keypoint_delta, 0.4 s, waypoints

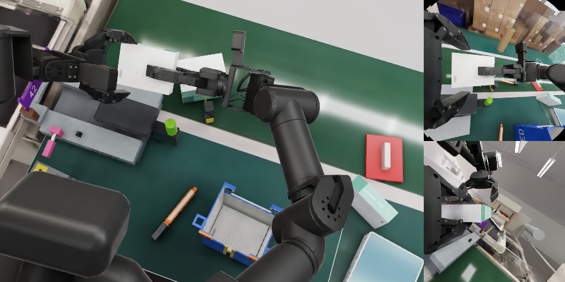R -133 953 517, -97 1 23, 14 82 56, 36. L -171 931 509, 61 71 36, -19 57 -80, 108. Camera 1200, 0 94 34, 100 0 0

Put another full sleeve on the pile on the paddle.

R500500500501504503499496497 L534536518501500500500500500
